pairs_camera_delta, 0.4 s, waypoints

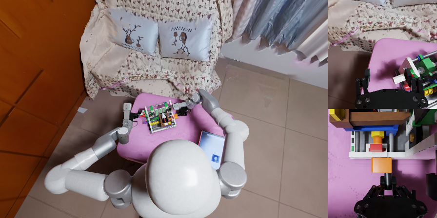R 124 38 1291, -47 46 76, -28 -89 37, 13. L -211 14 1122, 6 -54 84, 100 6 -3, 69. Camera 1262, -2 -37 -93

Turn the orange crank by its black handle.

R: position x=+1 y=+1 z=-14 rotation rx=+0.0 ry=-0.2 rz=+0.2 grip=-13 | L: position x=+0 y=+0 z=+0 grip=+1
